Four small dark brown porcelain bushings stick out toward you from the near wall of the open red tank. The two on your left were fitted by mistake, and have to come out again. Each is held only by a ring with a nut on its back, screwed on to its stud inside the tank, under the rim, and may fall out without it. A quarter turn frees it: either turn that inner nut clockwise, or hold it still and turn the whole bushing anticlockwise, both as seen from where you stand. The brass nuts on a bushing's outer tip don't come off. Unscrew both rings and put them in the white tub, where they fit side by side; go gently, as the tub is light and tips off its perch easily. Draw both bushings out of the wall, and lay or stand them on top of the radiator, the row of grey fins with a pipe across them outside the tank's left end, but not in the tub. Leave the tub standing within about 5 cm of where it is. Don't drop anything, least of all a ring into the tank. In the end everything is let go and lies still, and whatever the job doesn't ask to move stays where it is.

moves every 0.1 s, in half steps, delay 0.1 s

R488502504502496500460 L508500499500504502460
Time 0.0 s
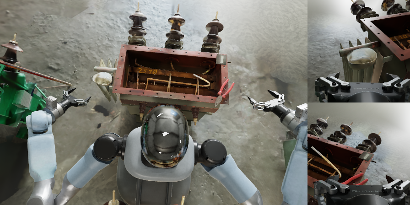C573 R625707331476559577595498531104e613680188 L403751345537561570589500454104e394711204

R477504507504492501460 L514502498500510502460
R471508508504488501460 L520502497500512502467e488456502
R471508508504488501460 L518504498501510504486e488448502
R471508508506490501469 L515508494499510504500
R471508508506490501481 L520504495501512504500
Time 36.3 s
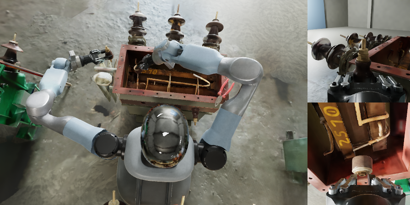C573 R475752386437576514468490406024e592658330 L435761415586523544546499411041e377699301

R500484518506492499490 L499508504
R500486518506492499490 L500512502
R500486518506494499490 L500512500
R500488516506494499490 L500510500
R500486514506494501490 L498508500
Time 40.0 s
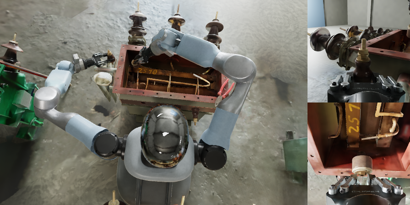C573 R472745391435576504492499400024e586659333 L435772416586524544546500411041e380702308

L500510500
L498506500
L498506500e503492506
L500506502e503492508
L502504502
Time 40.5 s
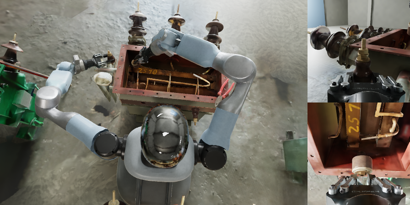C573 R472745391435576504492499400024e586659333 L435774416586524544546499411041e381702310

L500500502
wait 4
L498498502500498502526
L498498502500498502526
L497486496498500500523
L493484491498500500508
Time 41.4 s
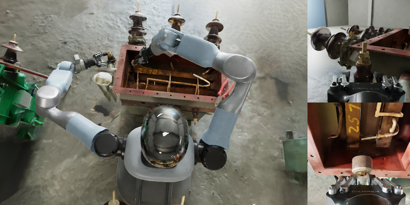C573 R472745391435576504492499400024e586659333 L436773417586524545546500411061e381701310

L491478495
L495480495
L497476496
L496474497
L494474497
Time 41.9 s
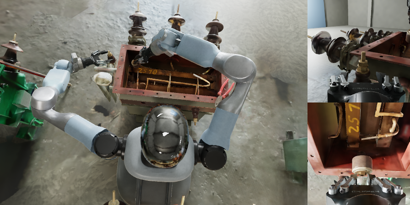C573 R472745391435576504492499400024e586659333 L434767416586524545546500411065e379698307

L493476495
L497474494499502506500
L499474496497504508500
L500470500499504508500
L500474498499506510500
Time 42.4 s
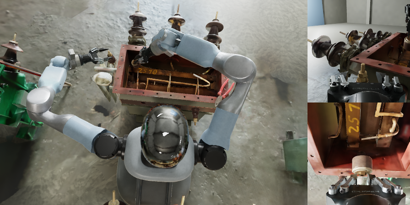C573 R472745391435576504492499400024e586659333 L434760415586527543544501410065e378695304

L499474496499506510500
L500470498499504510500
L499476496499502508500
L503476494499504508500
L507480491497506510500
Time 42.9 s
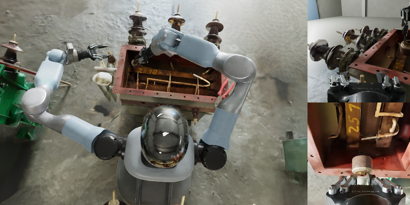C573 R472745391435576504492499400024e586659333 L434753415585534539540503409065e377691302

L509476491497506510500
L509474491497506510500
L509476489499506510500
L509476491499506510500
L511480488498506512500
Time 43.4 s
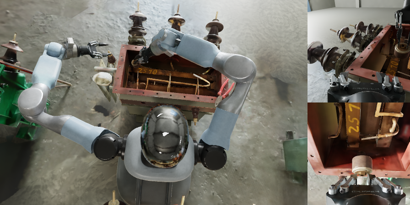C573 R472745391435576504492499400024e586659333 L436747413584542533535505406065e377687301

L515480488498508512500
L518480485499508510500
L518484487498508512500
L518484485498508512500
L517484490499506510500
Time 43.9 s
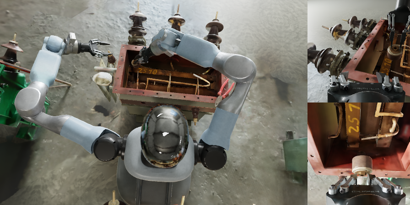C573 R472745391435576504492499400024e586659333 L439741410582551527528506404065e377683300

L518488487499506510500
L522490485498506512500
L526488484498508512500
L524488485498508512500
L522490485498508512500
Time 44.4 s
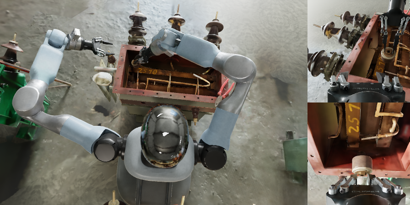C573 R472745391435576504492499400024e586659333 L444737406578558522522507403065e378679301

L519492489499506510500
L519494489497506510500
L520498485498506512500
L526496484498508514500
L526496484498508514500
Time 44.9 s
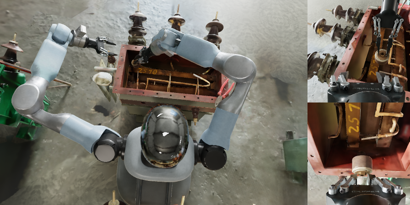C573 R472745391435576504492499400024e586659333 L449735403574566516515506401065e379676302

L524494485498508514500
L517498488499504510500
L517500490500504512500
L520504487498506514500
L526500484498508516500
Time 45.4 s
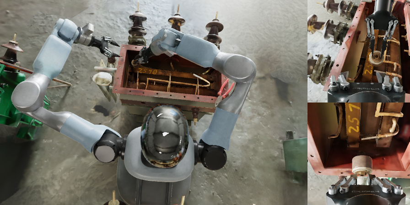C573 R472745391435576504492499400024e586659333 L454733400567573511510506401065e382671304

L524502483498508516500
L524502485498508514500
L524506485496508517500
L522510485496506519500
L524510485498506518500
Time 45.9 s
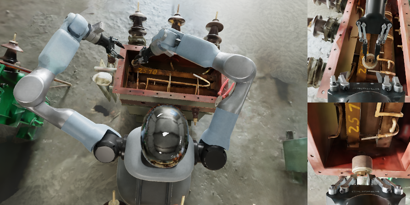C573 R472745391435576504492499400024e586659333 L461733396558581504502504400065e386666308

L522510485498508516500
L517510488500506514500
L515514490498506516500e528466512
L517520490498506518500e535462518
L519520491499508520500
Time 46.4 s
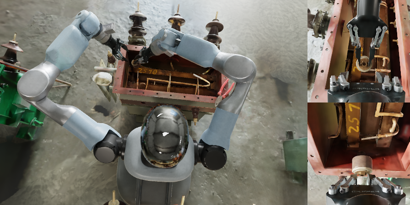C573 R472745391435576504492499400024e586659333 L466735393547588499496501400065e392660312

L515520490498506518500
L507514495500504512500
L504518497
L502522500
L504526499e508492503
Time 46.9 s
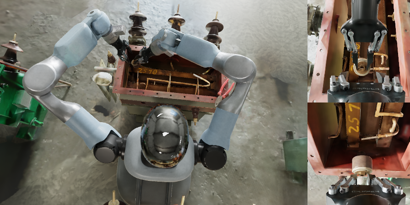C573 R472745391435576504492499400024e586659333 L470738391539592497492500400065e398655316

L504526499e511490505
L500522500
L502518500
L502518500
L502516498
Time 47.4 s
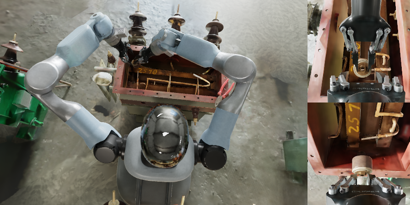C573 R472745391435576504492499400024e586659333 L471742391538592497492500400065e399654316

L500516498
L502516500
L502516498
L502516498
L500516500
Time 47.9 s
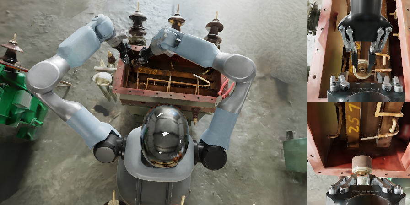C573 R472745391435576504492499400024e586659333 L472745391538592497492500400065e399655317

L500516500
L502516500
L502516498
L500514498
L500512500e506494501
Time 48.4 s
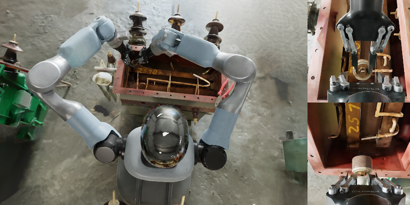C573 R472745391435576504492499400024e586659333 L473747391538592497492500400065e400655318

L500514500e506494503
L498514500
L500508500
L500506500
L498506500
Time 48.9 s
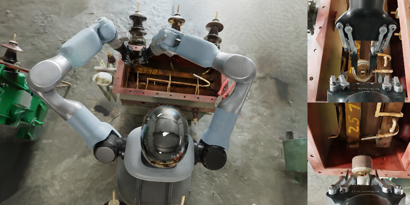C573 R472745391435576504492499400024e586659333 L474749391538592497492500400065e400655318

L498506500
L498506500
L496504501
L496502501
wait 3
L502500500
L506500499
L508500499
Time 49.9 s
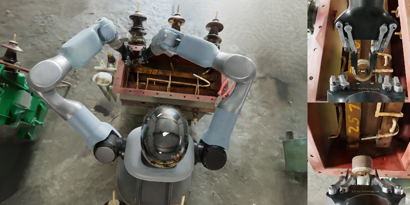C573 R472745391435576504492499400024e586659333 L473749391538593497492500400065e400655318

L510498499
L508498499
L506500499
hold
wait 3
L502500500500500500460
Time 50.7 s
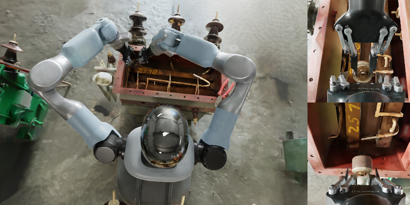C573 R472745391435576504492499400024e586659333 L475749391537593497492500400065e401655319

L500500500500500500460
L500500500500500500460
L500500500500500500460
L500500500500500500460
L500500500500500500460
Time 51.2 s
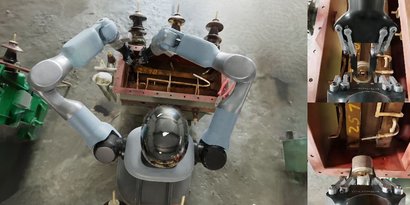C573 R472745391435576504492499400024e586658333 L475749391537593497492500400048e401655319

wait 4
R500498500500500500514
R502498500500500500509
R508490499500500500508 L498500500
R514482498 L496498501
R518476500 L492498501
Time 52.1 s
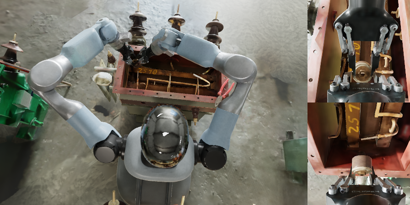C573 R473744391435576504492498400032e587658332 L475749391537593497492500400048e401655319

R520476499e523496489 L488498502
R520478499e523496489 L484500502
R518478498 L482498504
R516482496 L476496501
R516482498 L470494500500500502490
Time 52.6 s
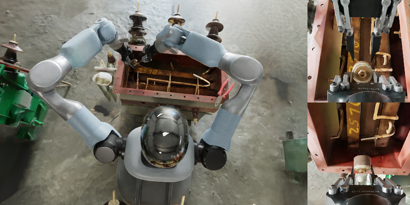C573 R477738391435576504492498400032e591656330 L472750390537593496492499400048e400655318

R514484498 L465494497501500504490
R516484500 L467494498503500506490
R516484500 L467494496
R514486500 L473496494500502502490
R510490499 L471498496500502502490
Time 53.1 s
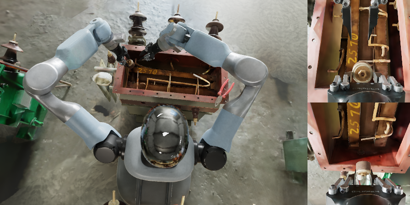C573 R480734390435576504492498400032e594654327 L465749389534594497491500400048e398655315

R510492499 L471496496501500504490
R510492499 L467494496
R510492501 L469496494503500504490
R510494501 L467498494
R510494501e501484490 L469496492500502502490
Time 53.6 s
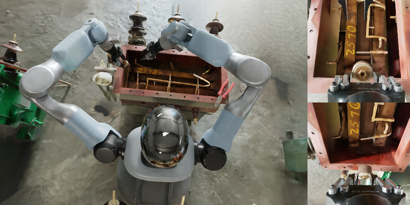C573 R482731390435576504492498400032e595653326 L458749388531595497491500400048e395654312

R512494500e501482490 L467496492500500502490e494490485
R508494499 L475496497e498488488
R506496497 L475496497501500504490
R506496497 L473498494
R506496499 L469498494501502504490
